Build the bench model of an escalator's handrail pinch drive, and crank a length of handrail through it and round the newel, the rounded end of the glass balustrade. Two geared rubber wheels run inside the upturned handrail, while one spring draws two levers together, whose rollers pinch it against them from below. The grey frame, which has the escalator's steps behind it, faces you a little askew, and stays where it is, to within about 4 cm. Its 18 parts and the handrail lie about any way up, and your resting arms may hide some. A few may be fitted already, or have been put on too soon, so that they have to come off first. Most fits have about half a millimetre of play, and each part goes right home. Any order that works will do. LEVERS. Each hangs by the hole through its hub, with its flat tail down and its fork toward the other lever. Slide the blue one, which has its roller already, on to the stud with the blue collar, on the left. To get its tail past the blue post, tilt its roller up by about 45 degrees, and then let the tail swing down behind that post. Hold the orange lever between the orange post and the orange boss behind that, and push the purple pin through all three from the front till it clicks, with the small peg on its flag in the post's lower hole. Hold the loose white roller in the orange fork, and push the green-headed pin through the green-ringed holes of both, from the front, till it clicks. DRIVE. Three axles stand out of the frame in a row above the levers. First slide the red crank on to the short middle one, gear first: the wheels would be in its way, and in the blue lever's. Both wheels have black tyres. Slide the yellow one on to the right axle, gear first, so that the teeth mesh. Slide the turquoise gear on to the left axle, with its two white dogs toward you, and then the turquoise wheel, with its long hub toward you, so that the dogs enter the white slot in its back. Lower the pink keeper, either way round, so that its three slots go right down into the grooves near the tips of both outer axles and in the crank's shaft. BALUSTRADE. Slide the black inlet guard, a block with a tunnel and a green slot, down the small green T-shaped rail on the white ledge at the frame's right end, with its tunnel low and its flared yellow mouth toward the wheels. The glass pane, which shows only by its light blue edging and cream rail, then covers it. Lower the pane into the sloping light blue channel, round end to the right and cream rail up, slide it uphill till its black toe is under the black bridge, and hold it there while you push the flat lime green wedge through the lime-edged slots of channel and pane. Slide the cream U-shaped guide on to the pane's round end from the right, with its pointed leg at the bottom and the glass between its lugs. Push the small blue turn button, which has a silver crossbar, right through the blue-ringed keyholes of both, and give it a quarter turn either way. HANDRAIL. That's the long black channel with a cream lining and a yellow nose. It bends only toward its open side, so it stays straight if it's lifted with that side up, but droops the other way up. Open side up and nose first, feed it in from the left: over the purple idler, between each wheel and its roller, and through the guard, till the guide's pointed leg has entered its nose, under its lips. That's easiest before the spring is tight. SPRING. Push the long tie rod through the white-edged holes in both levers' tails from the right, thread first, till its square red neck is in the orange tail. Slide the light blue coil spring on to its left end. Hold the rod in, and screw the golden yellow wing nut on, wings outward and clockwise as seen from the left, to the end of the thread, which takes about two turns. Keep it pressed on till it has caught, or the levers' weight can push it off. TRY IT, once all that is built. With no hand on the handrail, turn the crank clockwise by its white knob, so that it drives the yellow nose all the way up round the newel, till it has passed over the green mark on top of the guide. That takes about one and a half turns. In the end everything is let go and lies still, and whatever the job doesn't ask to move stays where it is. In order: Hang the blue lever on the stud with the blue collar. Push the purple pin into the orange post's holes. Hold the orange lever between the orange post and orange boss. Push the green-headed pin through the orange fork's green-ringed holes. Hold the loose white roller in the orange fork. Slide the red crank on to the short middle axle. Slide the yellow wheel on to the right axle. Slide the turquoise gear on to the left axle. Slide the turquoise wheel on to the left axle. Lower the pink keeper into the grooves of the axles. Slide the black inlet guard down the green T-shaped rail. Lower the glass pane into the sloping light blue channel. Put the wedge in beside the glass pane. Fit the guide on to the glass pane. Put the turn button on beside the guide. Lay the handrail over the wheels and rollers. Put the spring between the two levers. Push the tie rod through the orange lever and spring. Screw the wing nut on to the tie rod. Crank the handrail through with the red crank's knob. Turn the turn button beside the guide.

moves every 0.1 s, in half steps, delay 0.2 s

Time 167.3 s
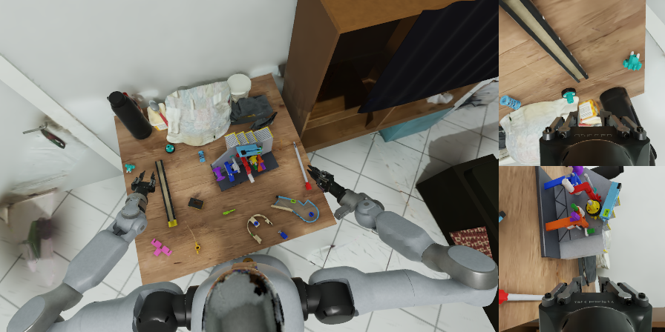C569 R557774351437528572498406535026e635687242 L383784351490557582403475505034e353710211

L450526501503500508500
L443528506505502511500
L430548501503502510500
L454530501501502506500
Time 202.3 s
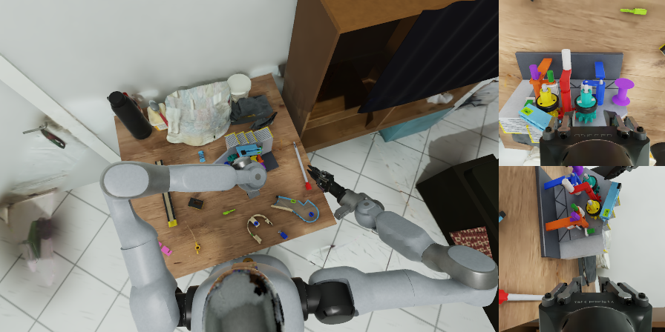C569 R557774351437528572498406535026e635687242 L479765349482587545410504456041e414660299

L451510451495484475500e406504454
L457510467496488481500
L460514462496488481500
L457516455495482475500
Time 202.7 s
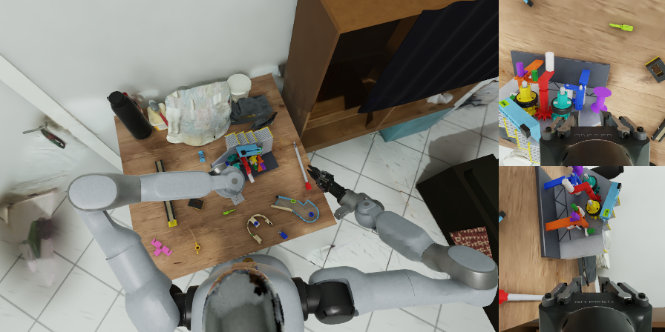C569 R557774351437528572498406535026e635687242 L469765341490590541416514448032e397661291

L466514464496486481500
L468518464496488481500
L458520459495482475500
L463518466494486483500
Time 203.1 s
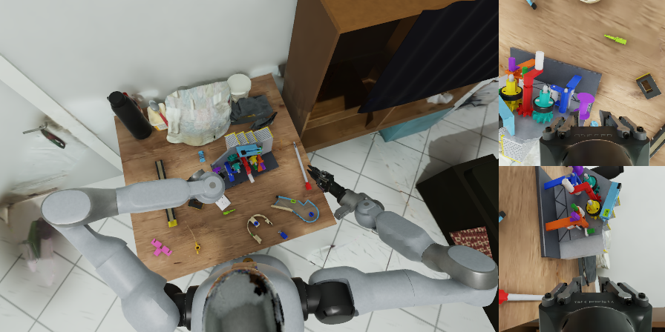C569 R557774351437528572498406535026e635687242 L462767334499592539424525440032e381667282

L468516464496488481500
L460520460497482475500
L466520464496486481500
L470518463496488481500
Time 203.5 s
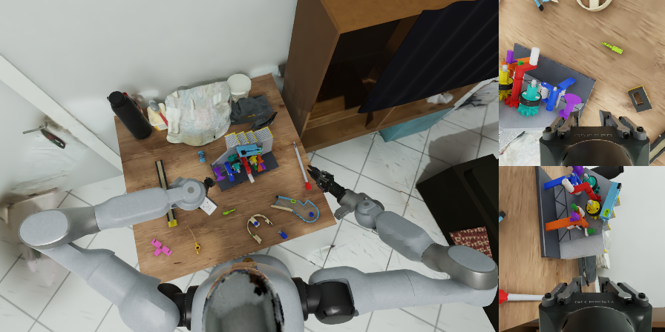C569 R557774351437528572498406535026e635687242 L454770328509592537436534431032e368675268

L458520459495482475500
L466520464494484483500
L470520465496486483500
L460522460497482475500e470572370
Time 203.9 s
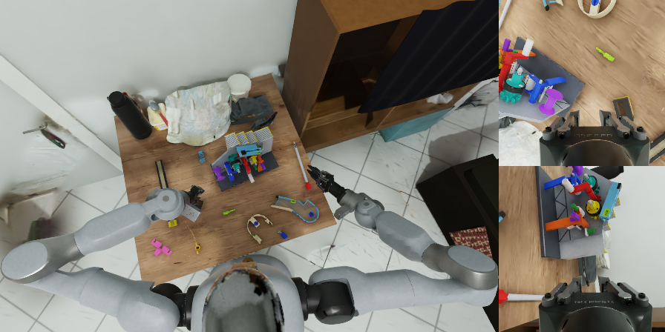C569 R557774351437528572498406535026e635687242 L446774321519592536450540423032e356686248

L464522464496484481500
L467516468498484482500
L462518464498482478500
L465520466496484481500
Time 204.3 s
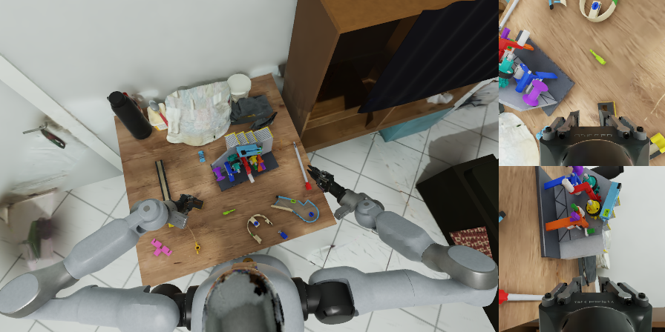C569 R557774351437528572498406535026e635687242 L439778314527589536465544417032e352697228

L467520466496484481500
L458522461496480477500
L463522468496484483500
L465520470496484481500
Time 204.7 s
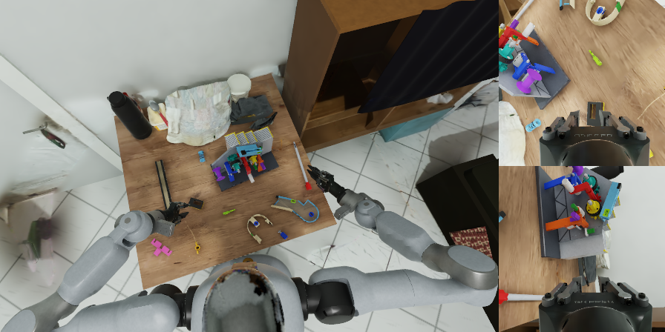C569 R557774351437528572498406535026e635687242 L432781307536585538482547413032e354705205

L458524461496480477500
L461524468496482483500e534496425
L465522468496482481500e533484437
L456522461496478477500
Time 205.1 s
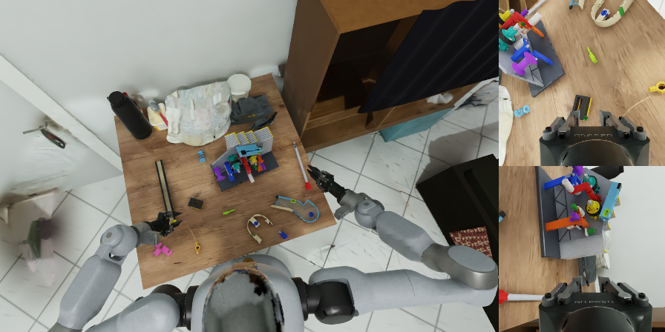C569 R557774351437528572498406535026e635687242 L424786299543580541501545411032e363711183

L457522469496482485500
L463522470496482483500
L460524462496478477500
L461526466494482483500
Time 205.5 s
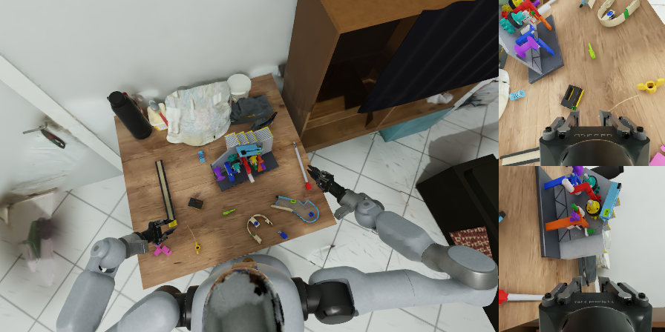C569 R557774351437528572498406535026e635687242 L418789294549575546517543411032e370709172

L463524468496482483500e523482472
L458526459496476477500e528478467
L464526464494482485500
L463524468494482483500
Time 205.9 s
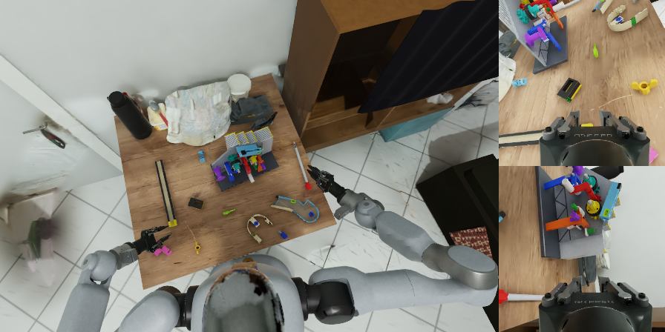C569 R557774351437528572498406535026e635687242 L411793287552569550533538414032e376708165

L462524462496476477500
L447538448493470475500
L451534451493470473500
L451534451493472473500
